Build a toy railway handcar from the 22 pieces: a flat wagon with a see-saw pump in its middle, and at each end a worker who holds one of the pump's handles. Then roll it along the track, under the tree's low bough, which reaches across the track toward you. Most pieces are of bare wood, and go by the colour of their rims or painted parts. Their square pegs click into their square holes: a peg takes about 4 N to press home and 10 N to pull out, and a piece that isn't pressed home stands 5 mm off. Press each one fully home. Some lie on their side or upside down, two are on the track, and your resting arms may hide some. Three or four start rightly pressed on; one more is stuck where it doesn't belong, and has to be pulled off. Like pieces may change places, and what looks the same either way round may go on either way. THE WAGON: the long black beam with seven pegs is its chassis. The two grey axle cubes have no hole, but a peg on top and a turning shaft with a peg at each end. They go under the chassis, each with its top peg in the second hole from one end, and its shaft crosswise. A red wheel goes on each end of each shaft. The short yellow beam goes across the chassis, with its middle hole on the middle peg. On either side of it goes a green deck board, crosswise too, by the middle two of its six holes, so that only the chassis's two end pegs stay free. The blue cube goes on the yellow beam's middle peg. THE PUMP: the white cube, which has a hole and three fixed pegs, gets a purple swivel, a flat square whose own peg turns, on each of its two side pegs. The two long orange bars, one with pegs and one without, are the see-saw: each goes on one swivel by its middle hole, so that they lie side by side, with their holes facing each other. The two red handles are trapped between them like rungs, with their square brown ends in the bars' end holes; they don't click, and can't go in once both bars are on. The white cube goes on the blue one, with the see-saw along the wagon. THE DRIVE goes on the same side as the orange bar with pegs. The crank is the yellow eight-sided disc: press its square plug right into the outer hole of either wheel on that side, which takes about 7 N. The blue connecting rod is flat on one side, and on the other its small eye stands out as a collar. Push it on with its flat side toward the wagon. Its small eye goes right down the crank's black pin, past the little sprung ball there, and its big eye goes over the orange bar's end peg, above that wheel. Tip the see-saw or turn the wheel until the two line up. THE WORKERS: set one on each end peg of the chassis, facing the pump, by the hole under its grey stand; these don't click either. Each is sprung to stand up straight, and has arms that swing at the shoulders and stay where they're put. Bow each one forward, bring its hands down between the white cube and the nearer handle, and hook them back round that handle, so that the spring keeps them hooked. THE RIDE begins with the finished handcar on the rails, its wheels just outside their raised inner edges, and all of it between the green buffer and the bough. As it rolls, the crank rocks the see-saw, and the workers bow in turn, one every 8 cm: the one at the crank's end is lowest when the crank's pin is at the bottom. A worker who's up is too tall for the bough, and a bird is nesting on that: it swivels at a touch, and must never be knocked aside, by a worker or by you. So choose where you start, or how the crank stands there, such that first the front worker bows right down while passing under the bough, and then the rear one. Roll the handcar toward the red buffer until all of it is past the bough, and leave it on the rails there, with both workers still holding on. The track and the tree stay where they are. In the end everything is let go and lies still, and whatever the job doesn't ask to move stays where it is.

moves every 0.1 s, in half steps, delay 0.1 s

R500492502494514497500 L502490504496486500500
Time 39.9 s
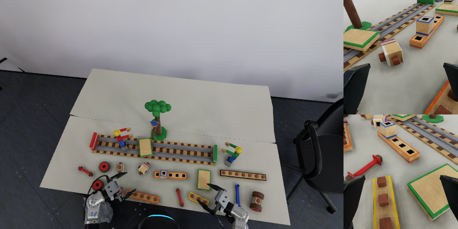C560 R538748296422528556560505580082e560733227 L456751308580523555554511417082e427736238

R502482504487526493500 L503480508492470501500
R503472506485536491500 L510468517490460501500
R503466512485538491500 L514462525492458499500
R503470514485538491500 L519466530490458499500
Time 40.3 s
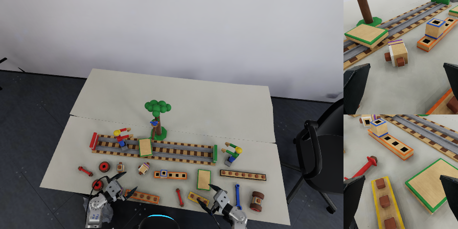C560 R538746296433536565571508570082e560731223 L457749310570527567568507427082e427736235

R505476514483538492500 L519472532488456499500
R505486512483538492500 L521480534486458501500
R505492510481538492500 L527490532486458501500
R505498510481538492500 L527500532484458502500
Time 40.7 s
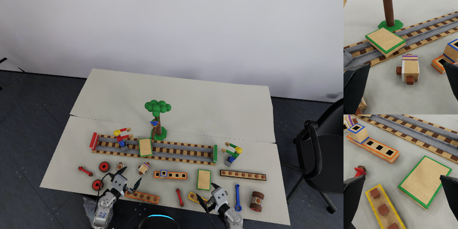C560 R539742299454547575587509548082e561731224 L460743318547531583586502450082e431739240

R505504510481538492500 L527506532484460502500
R507514507479538492500 L527514532482460504500
R507522505477538492500 L527520532482460504500
R506532503475536490500e487524550 L525526534482460504500
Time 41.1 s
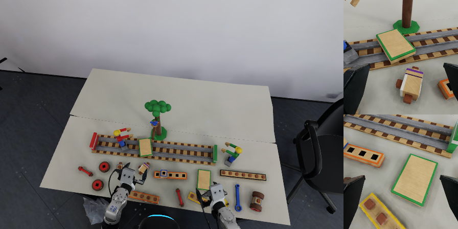C560 R540742302472554580596508528082e559734230 L465742324529536589595498470082e441744250

R504538502475534490500e496510537 L522530538484458506500
R500546504475534490500 L520540542485458508500
R495540509482532496500 L520538542487462507500e559496532
R495534507486522497500e503498512 L515526533491474507500e534494523
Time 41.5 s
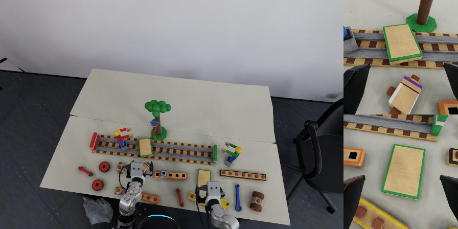C560 R541747304494564577600503505082e557737237 L468747331505545589600497496082e455746258

R497528506488516499500e507494507 L515520529494484503500
R499524508492512499500 L516518525498492500500
R497524508494512501500 L514514525500492500500
R499520508496510498500 L514508523500494502500
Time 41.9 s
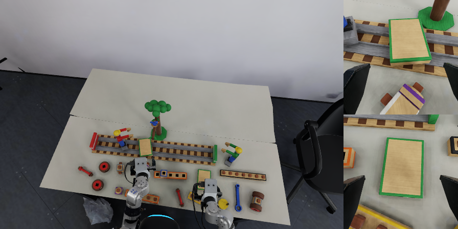C560 R540752305502569572600503495082e557738239 L468753336492549587600499509082e460745262

R503516508496510496500 L514504521500494502500
R501514508496508496500 L514504517
R501512506496506498500 L512502517502496502500
R501512506498506498500 L512500517
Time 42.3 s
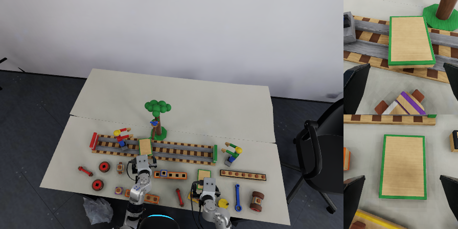C560 R541754306506571570599501490082e556739241 L469755339489551585599499513082e461745263

R503512506498506496500 L514498517502496502500
R501508506 L513494513
R500502504 L513490509
L511488505
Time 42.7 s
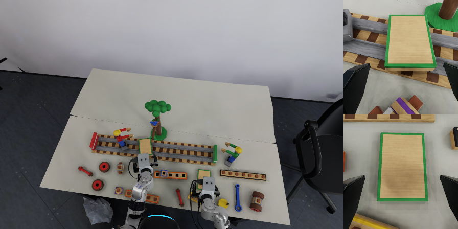C560 R541756307509572569599500487082e555740241 L469757340486551585599500516082e462744264

L511488505504504502500
L513488505504504500500
L513488505504504500500
L513488505
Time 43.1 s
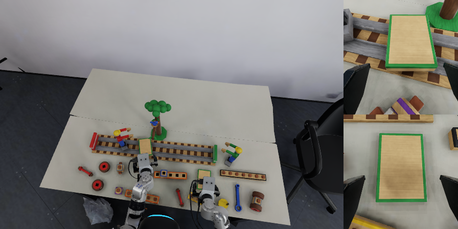C560 R541756307510571569599499487082e554740242 L469757340486551585599500517082e462744264

L513486505504504502500
L515488505504504502500
L515488505504504502500
L515488505504504502500
L513488505504504502500
L513486505504504502500
L510488503
L510490503
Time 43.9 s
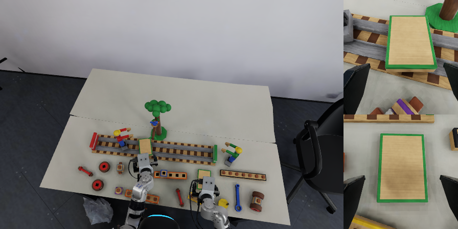C560 R541756307510571569599499487082e554740242 L469757341486551585599500517082e462744264

L510490503
L510490503
L510490503
L508490503
L508490503
L506492501
L506492501
L506492501
L506492501
L506492501
L504494502
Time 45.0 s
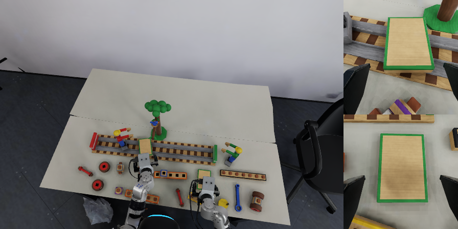C560 R541756307510571569599499487082e554740242 L470756341486551585599500516082e463744265

L504494502
L504494502
L502496502
L502498502
L502498502
L502498502
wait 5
R501512512502500502500 L499506512
R504520520 L498512522
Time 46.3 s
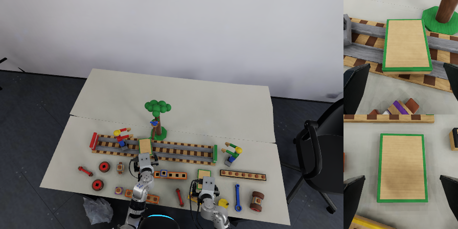C560 R541756307509571569599500487082e554740242 L470755341487550586599500515082e463744265

R506524522504502500500 L499516526502500500500
R506520520 L494516523
R504516516 L494512519
R503516514 L494510517
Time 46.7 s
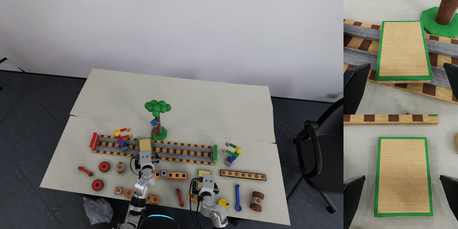C560 R541759311510570570599500486082e553741242 L471758345487549586599500515082e462743267

R501512514 L493508515
R501512512 L491508515
R501512512 L491508515
R501510510 L491506513
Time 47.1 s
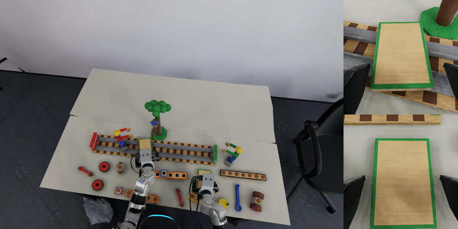C560 R542762313510571570599500486082e553741243 L471760348488549586599500514082e462742269

R501504506 L493504507
L494500503
L494498503
L494500503
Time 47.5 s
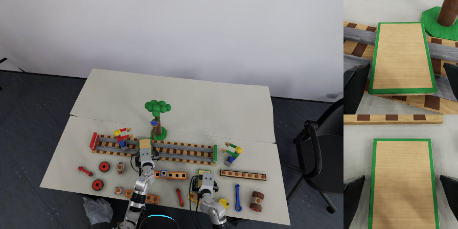C560 R542763313510571570599500486082e553741243 L471760349488549586599500514082e462742269

L494500503
L494498501
L494496501
L494496501
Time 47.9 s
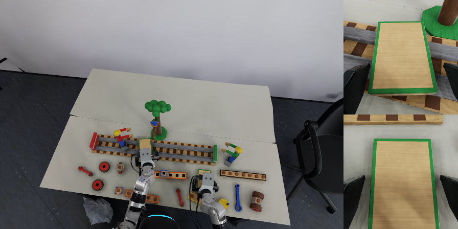C560 R542763314510570570599500486082e553741243 L471760349487549586599500514082e462742269

L494496503
L494498501
L494498501
L494498501
L494498501
R500500500500500500460 L494498501500498500460
R500500500500500500460 L496498500500498500460
R500500500500500500460 L496498500500500500460
R500500500500500500460 L498498500500500500460
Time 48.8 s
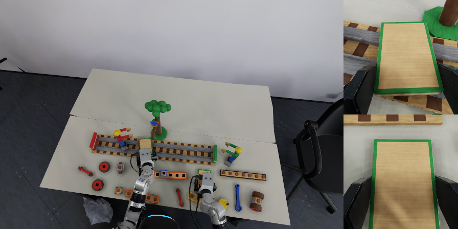C560 R542763314510570570599500486063e553741243 L470760349487549586599500515064e462742269

R500500500500500500460 L500498500500500500460
R500500500500500500460 L500498500500500500460
hold
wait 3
R500484500 L500478502
